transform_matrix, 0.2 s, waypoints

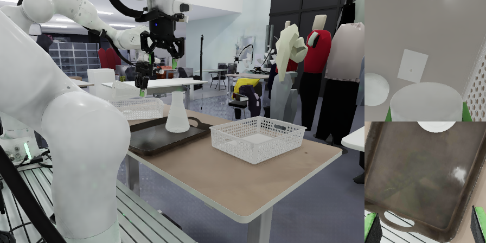R 375 -155 295, 27 35 -90, 50 -85 -18, 74. L 553 301 121, -14 0 -99, -20 -98 3, 47. Camera -128 -839 331, 63 73 -27, 76 -65 0
right matrix: 0.821 0.501 0.274 0.375 0.400 -0.847 0.349 -0.155 0.407 -0.177 -0.896 0.295; gripper: 0.074
left matrix: 0.970 -0.200 -0.138 0.553 -0.201 -0.980 0.002 0.301 -0.136 0.026 -0.990 0.121; gripper: 0.047

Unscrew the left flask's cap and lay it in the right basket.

right matrix: 0.832 0.489 0.262 0.374 0.400 -0.856 0.326 -0.150 0.384 -0.166 -0.908 0.295
left matrix: 0.966 -0.246 -0.086 0.540 -0.251 -0.966 -0.060 0.284 -0.068 0.079 -0.995 0.146; gripper: 0.006
